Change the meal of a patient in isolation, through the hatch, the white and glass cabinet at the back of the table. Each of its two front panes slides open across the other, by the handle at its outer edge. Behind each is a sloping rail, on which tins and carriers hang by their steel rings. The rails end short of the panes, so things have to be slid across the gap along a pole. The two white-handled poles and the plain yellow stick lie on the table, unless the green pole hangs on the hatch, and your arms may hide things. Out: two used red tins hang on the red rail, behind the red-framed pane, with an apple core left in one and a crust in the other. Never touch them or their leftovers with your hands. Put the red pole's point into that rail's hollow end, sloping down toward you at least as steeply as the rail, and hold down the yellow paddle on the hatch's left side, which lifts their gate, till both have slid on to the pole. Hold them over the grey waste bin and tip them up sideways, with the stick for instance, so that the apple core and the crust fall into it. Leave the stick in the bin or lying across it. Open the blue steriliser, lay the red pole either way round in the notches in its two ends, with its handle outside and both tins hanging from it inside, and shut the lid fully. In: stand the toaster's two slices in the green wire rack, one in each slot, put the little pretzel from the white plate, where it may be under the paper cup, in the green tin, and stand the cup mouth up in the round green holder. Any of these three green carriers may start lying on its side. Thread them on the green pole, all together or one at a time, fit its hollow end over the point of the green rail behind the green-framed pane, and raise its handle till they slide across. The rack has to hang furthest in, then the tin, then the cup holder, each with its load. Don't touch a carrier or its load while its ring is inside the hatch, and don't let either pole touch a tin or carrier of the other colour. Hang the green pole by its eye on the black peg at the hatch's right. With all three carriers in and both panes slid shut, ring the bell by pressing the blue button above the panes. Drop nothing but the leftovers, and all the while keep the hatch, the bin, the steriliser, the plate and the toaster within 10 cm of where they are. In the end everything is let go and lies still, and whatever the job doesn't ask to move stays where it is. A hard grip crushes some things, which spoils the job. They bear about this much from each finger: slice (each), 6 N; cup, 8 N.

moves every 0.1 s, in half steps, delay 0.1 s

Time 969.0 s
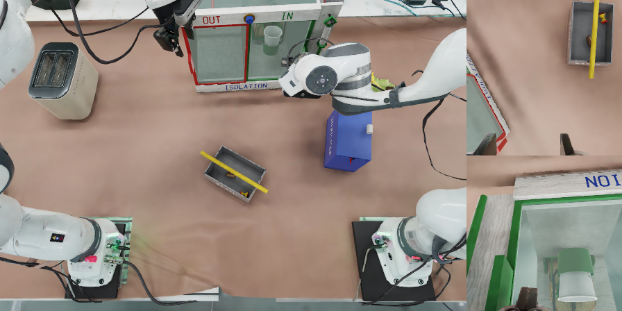C571 R554700410501569573400497505000e650606314 L468653381516598492457500410055e393595286

R496406434506508490500
R515444460506506488500
R524482485504506488500
R524498497500504492500
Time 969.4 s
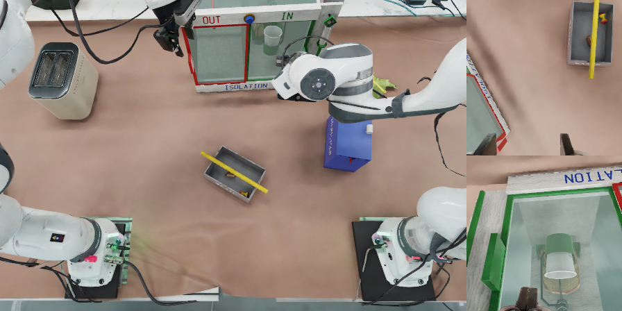C571 R549687400503567574400498506000e646598303 L468653381516598492457500410055e393595286

R518498502
R514496504
R508492502
R500490500
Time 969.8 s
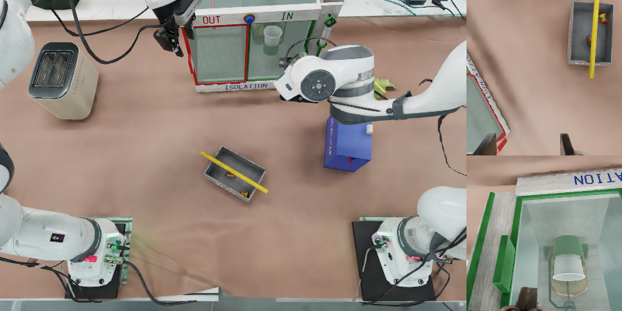C571 R552688400506568574400499508000e646597301 L468653381516598492457500410055e393595286

R498490500
R496490500
R498494502
hold
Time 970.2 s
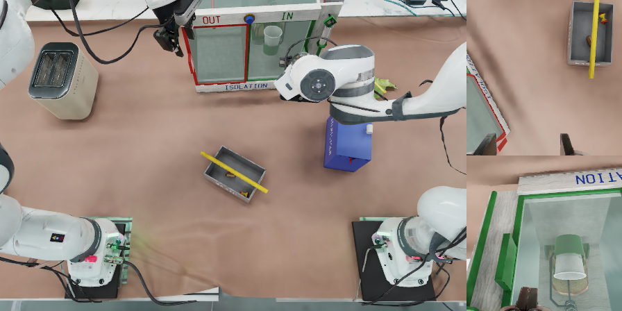C571 R552687400506567574400500508000e644596299 L468653381516598492457500410055e393595286

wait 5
R496502500
R496502500
R496502500
R496502500
R456476499510496502500
R416452498520492501500
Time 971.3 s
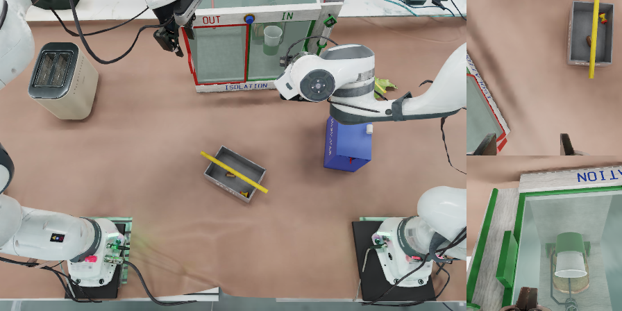C571 R552687401506567574400501508000e643596298 L468653381516598492457500410055e393595286

R382428499530488501500
R368414502538488501500
R368410504542490501500
R370414508540490503500
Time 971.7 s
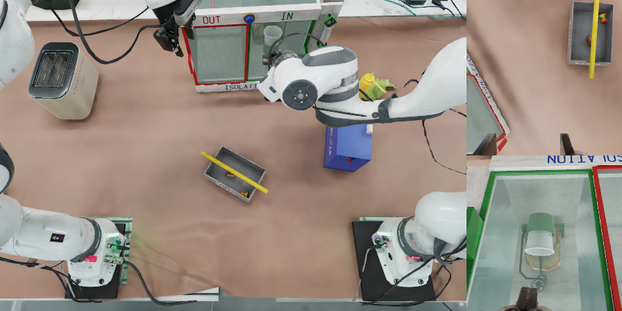C571 R535677399501557582400501501000e637597299 L468653381516598492457500410055e393595286

R379428517536490505500
R385442525532490505500
R423472544520494507500
R452498557510498506500
